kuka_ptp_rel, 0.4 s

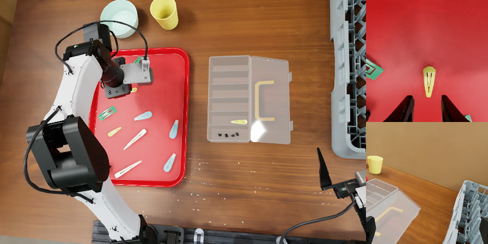R joints -2 2 2 0 -21 -13, 237 -194 206, 94 34 -2, 34 -92 22, 94. L joints 13 124 94 -57 -1 89, 413 339 49, 5 2 -100, -97 -23 -5, 26. Camera 149 3 869, 19 19 -96, 5 -98 -18

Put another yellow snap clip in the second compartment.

L: PTP_REL {A1 -0.01, A2 -0.02, A3 -0.06, A4 0.04, A5 0.00, A6 -0.02}
L: GRIP(27.3)
